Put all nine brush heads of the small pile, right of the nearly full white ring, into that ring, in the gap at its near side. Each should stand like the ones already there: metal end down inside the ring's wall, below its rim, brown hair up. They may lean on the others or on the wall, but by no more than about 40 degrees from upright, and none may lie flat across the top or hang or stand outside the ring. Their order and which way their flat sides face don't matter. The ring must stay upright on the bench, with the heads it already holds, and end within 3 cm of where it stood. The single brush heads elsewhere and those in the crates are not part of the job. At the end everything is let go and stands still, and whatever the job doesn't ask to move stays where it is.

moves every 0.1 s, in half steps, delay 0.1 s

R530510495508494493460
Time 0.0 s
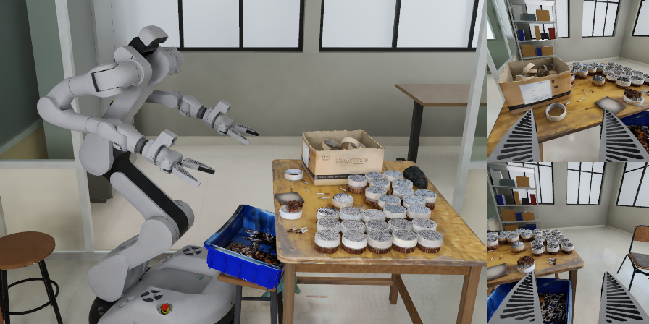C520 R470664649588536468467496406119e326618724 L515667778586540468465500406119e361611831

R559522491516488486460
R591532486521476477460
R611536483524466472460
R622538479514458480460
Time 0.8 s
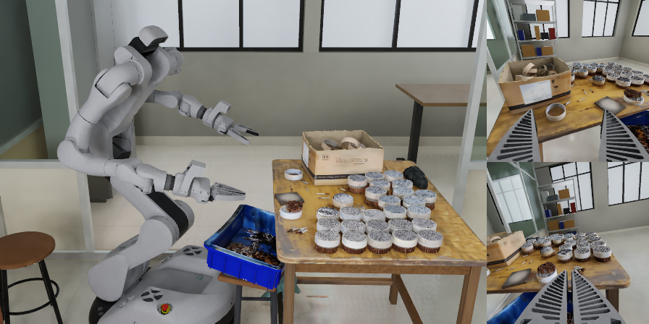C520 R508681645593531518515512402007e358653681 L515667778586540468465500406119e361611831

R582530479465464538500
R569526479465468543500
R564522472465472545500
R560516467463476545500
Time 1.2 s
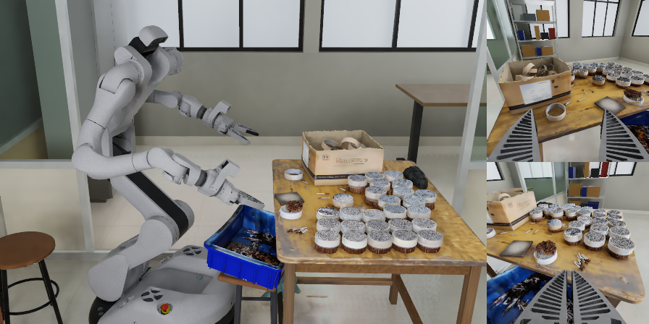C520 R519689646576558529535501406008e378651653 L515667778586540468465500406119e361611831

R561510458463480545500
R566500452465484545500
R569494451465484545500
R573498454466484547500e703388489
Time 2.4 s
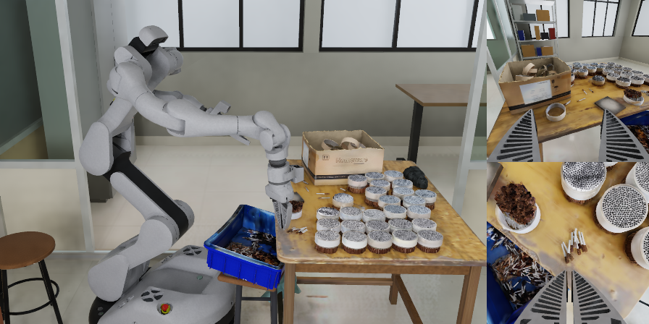C520 R538705638510599508561500421008e448616645 L515667778586540468465500406119e361611831

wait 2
R502508506502508495500
R503516509505514492500
R493524511506514493500
R491524505505512496500
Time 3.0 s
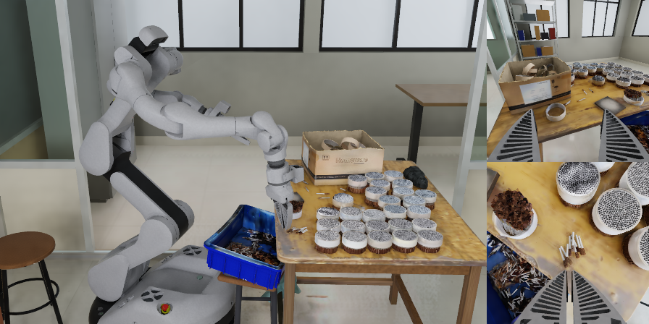C520 R539706639515598509557499418008e447618644 L515667778586540468465500406119e361611831

R491520503504506499500
R492516503e493500494
R497510503e497496492
R502504495
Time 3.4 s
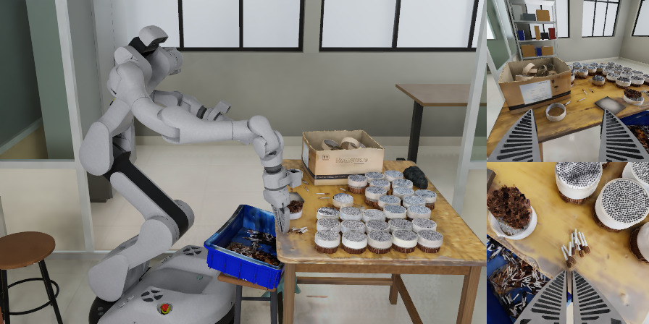C520 R538710640516598511554500416008e445621644 L515667778586540468465500406119e361611831

R503504497
R500506500
R499506503
R499506503
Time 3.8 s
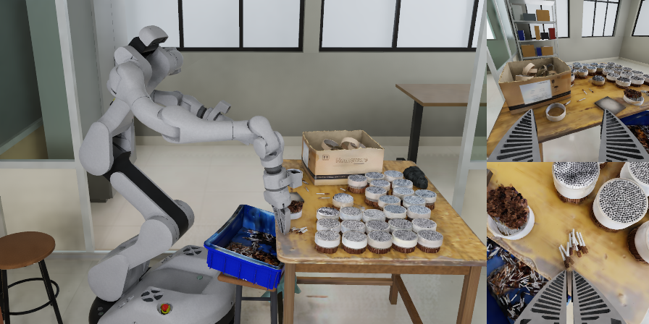C520 R538710639517598510554500416008e445620644 L515667778586540468465500406119e361611831

R499506503
R497508503
R497508503
R497506503
R499504503
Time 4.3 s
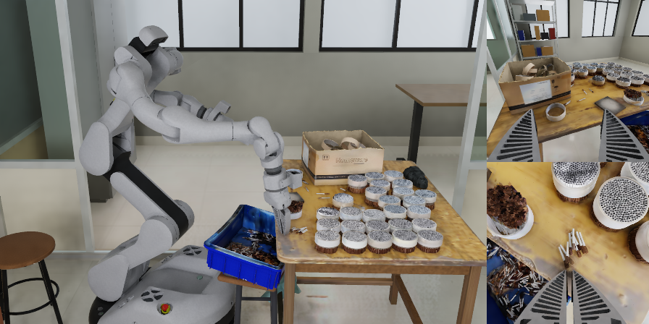C520 R538711639517598510554500416008e445620644 L515667778586540468465500406119e361611831

R499504503
R497504503
R497504503
R497504503
R497504503
R497504503
R497504503
R499504503
R499504503
R497504503
R497504503
R499504503
R499496503500500500508
R497488503500500500508
R505484509500500500506
R512484510
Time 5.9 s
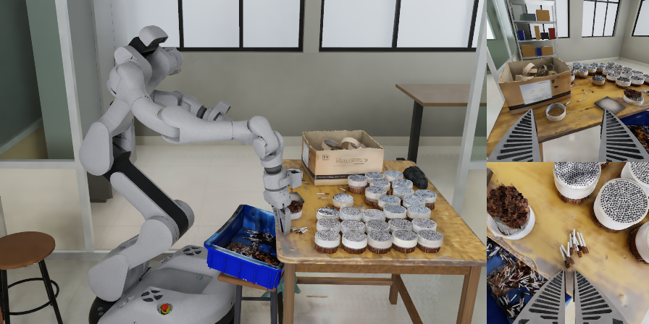C520 R538710640517598510554499416015e445620644 L515667778586540468465500406119e361611831

R518486515500498500500
R517486513
R524490513
R528496513
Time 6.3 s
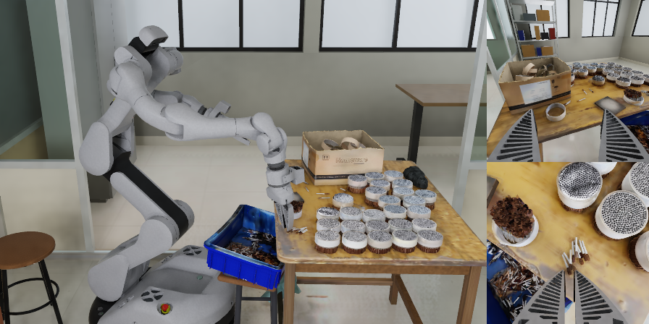C520 R541707643517598511555500416016e448619646 L515667778586540468465500406119e361611831

R526502514
R521504511
R512504504
R506504500
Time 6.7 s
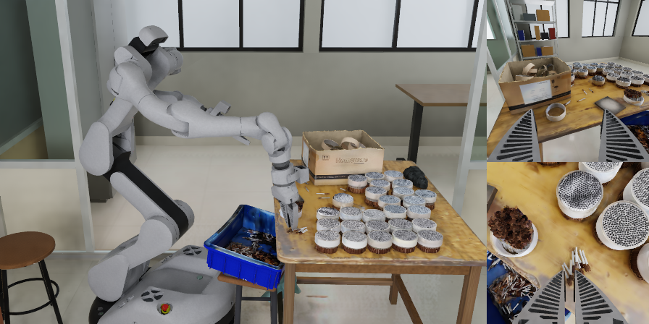C520 R545708646517598511555500416016e452618650 L515667778586540468465500406119e361611831

R502504495
R502506495e503492497
R500506496e503492497
R506498493
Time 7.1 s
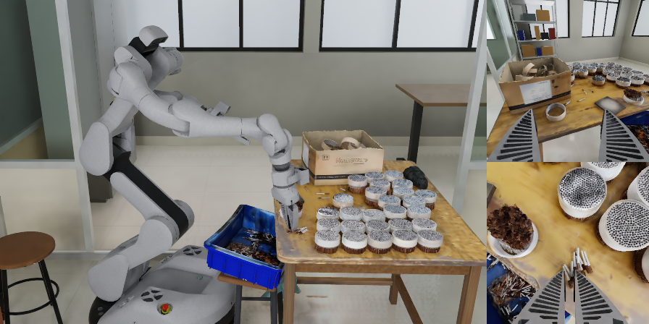C520 R546710646517598510555500416016e452618651 L515667778586540468465500406119e361611831

R503500497
hold
hold
hold
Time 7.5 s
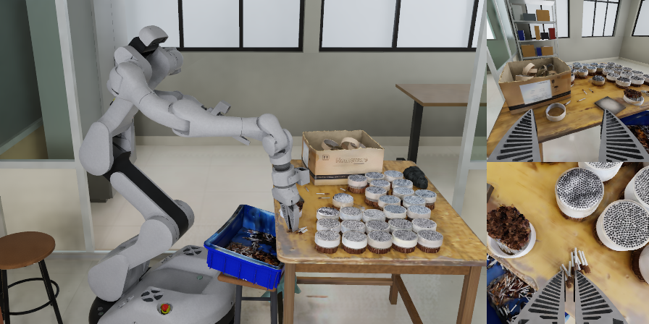C520 R546710645517598510555499416016e452617650 L515667778586540468465500406119e361611831

hold
hold
R500500500502500499484
R500500500502500499484
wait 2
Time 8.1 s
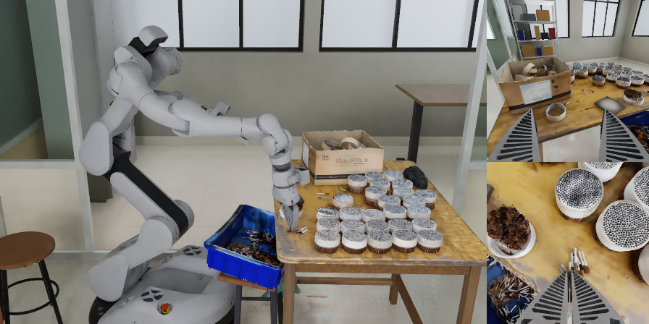C520 R546710645517598511555499416003e452617650 L515667778586540468465500406119e361611831

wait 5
R500496500500500500509
R500492500
R499488509
R499486513
R498490522
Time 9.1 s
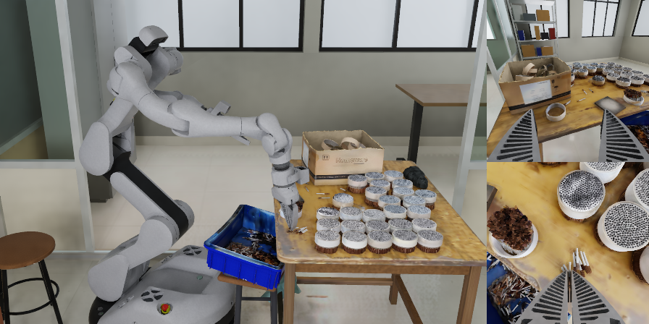C520 R545708647517598511555500416003e451617650 L515667778586540468465500406119e361611831

R495494527
R492504531
R493512526
R494516519
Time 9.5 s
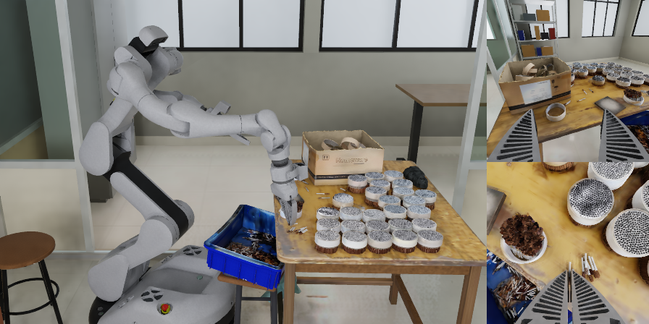C520 R545708651518598511555500416003e451618650 L515667778586540468465500406119e361611831

R494514513
R496510506
R499508503
R500506500
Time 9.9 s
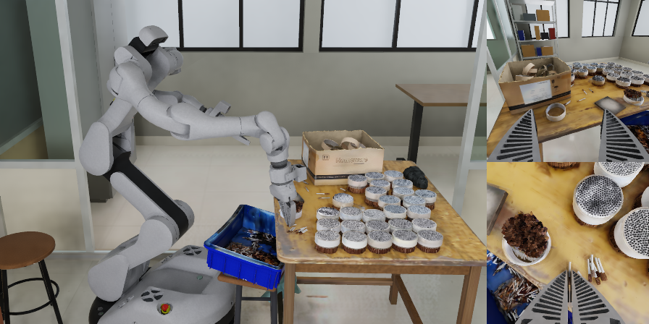C520 R544710654517598511555500416003e451620650 L515667778586540468465500406119e361611831

R500506500
R500504500
Re504492499
Re504490499
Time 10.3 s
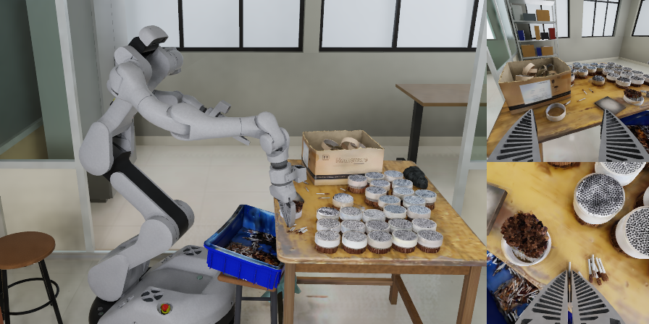C520 R544711654517598511555500416003e451620651 L515667778586540468465500406119e361611831

hold
hold
hold
R500502500498498501490
